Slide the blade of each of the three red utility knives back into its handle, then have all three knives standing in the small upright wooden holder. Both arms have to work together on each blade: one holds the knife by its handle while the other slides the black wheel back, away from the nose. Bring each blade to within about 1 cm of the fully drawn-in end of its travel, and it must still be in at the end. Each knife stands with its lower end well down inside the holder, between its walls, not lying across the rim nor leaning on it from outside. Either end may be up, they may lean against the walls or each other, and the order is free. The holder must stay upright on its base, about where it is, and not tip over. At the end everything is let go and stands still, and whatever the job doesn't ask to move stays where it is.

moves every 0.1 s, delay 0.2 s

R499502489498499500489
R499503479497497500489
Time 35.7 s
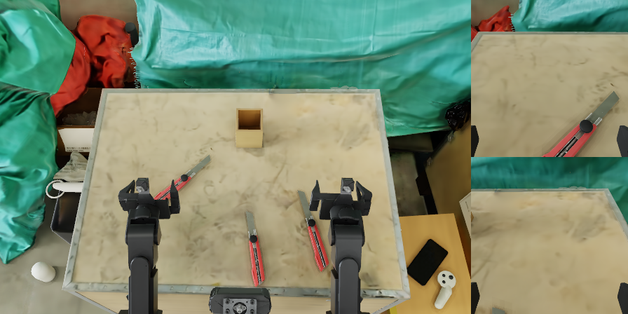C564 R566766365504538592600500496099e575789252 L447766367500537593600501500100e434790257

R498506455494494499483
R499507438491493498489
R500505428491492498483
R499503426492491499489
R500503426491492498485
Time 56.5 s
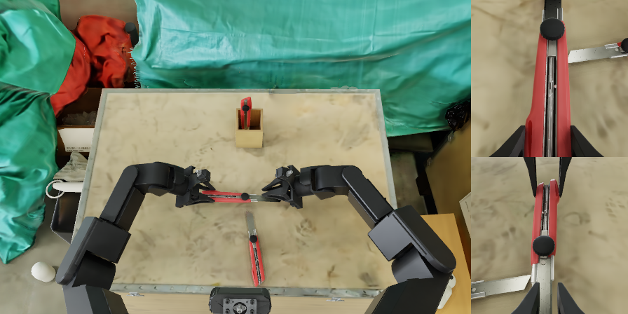C564 R517780364412547503503500600012e609743309 L485786364575566498497500400031e406757308

R499503497 L500498500e497495502
R499503497 L497500500
R499503497 L496500500
R499503498 L496500501
R499501499 L496500500
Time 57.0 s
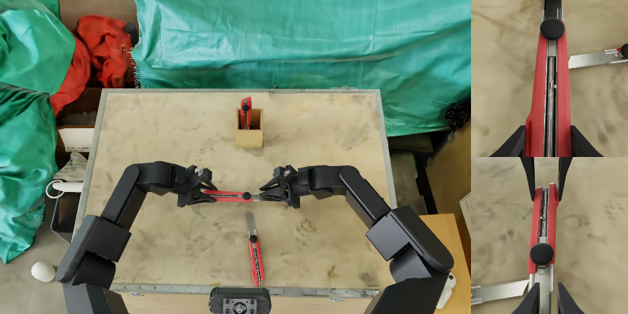C564 R517781364412547503504500600012e609744310 L486786364576565498497499400031e406757308

L497500500
hold
hold
hold
hold
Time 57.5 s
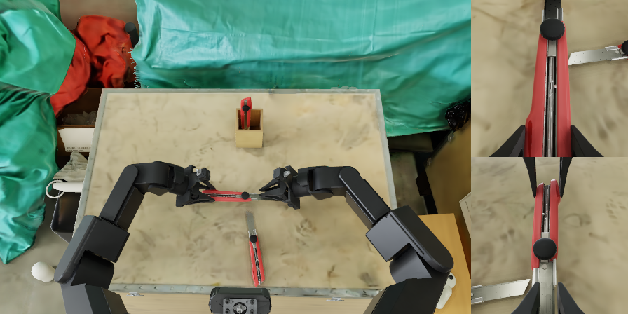C564 R516781364412547503504500600012e608744309 L485786364576565498498499400031e405756308

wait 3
R499501499
R497502498
R491503496
R486506494500500501500
R478505494
R474504495
R469501498
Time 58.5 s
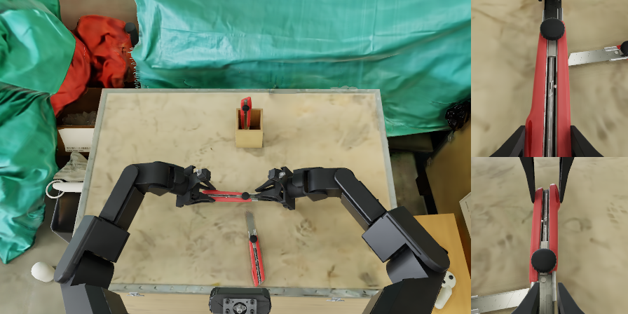C564 R511782363411546504505500600012e605746311 L485786364576565498498500400031e405756308

R467503498
R463503497
R462504498 L502500500
R467504499 L502500500
R471505499
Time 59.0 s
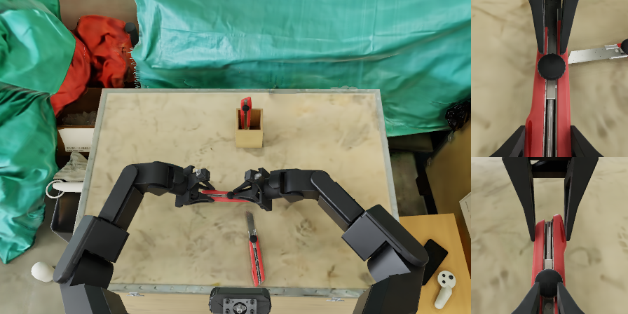C564 R495782363411545505505499600012e596751314 L485786364575566498498500400031e405756308

R481506498
R488507498e489506501
R496507498
R498504500
R498505499
